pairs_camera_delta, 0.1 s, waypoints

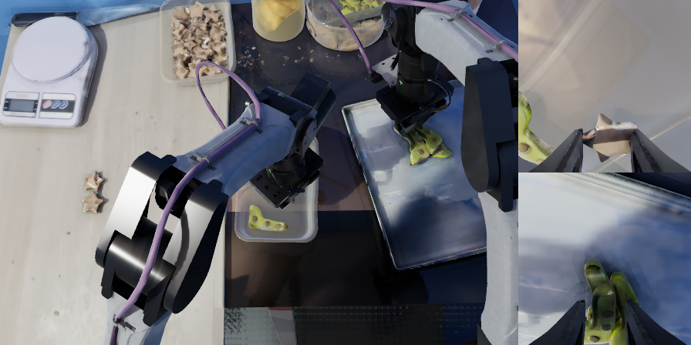R 253 -81 916, 15 51 85, 87 -47 13, 26. L 47 32 898, 8 41 91, 73 -65 23, 31. Camera 860, -8 -40 -91

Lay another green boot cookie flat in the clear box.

R: position x=+1 y=+5 z=+5 rotation rx=-0.5 ry=+0.5 rz=+0.2 grip=+1 | L: position x=+1 y=+4 z=+5 rotation rx=-0.2 ry=-0.2 rz=+0.6 grip=-2
